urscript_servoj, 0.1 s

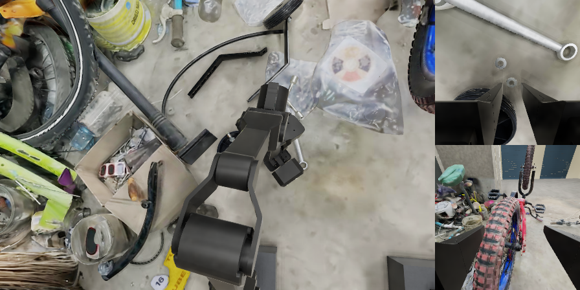R joints 0 67 89 -34 -1 1, 360 -187 548, 98 2 -21, 1 -100 -2, 86. L joints -10 115 54 -29 0 43, 299 139 22, 0 0 -100, -80 -60 0, 26. Camera 179 96 743, 18 24 -95, 4 -97 -23
servoj([0.0036, 1.1768, 1.5605, -0.5896, -0.0171, 0.0136]) # right
rq_move(1) # right
servoj([-0.1754, 2.0059, 0.9482, -0.5103, -0.0037, 0.7555]) # left
rq_move(179) # left

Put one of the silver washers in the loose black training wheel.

servoj([-0.1753, 2.0336, 0.9415, -0.4765, -0.0035, 0.7608]) # left
rq_move(178) # left
